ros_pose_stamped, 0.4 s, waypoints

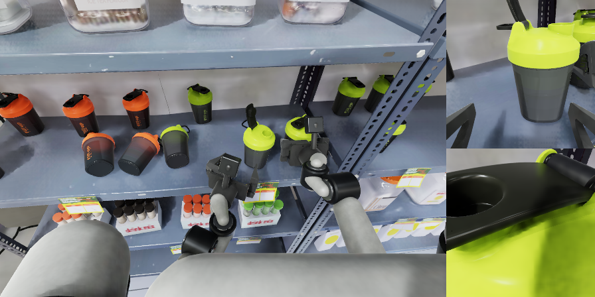R 555 -173 59, 94 7 -33, 8 -100 1, 88. L 458 11 69, 92 -39 0, -39 -92 -5, 89. Base. Camera 63 62 532, 70 -1 -72, 0 -100 1
right_pose: {position: {x: 0.5550, y: -0.1726, z: 0.0592}, orientation: {x: -0.814, y: -0.033, z: -0.579, w: 0.018}}
right_gripper: {position: 0.0882}
left_pose: {position: {x: 0.4584, y: 0.0108, z: 0.0692}, orientation: {x: 0.691, y: -0.158, z: 0.694, w: 0.125}}
left_gripper: {position: 0.0893}
base: {forward: 0.0000, left: 0.0000, turn_left: 0.000}

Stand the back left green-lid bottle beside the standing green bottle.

right_pose: {position: {x: 0.5525, y: -0.1726, z: 0.0677}, orientation: {x: -0.811, y: -0.037, z: -0.583, w: 0.016}}
right_gripper: {position: 0.0900}
left_pose: {position: {x: 0.4492, y: 0.0432, z: 0.0711}, orientation: {x: 0.682, y: -0.144, z: 0.713, w: 0.077}}
left_gripper: {position: 0.0900}
base: {forward: 0.0000, left: 0.0000, turn_left: 0.001}
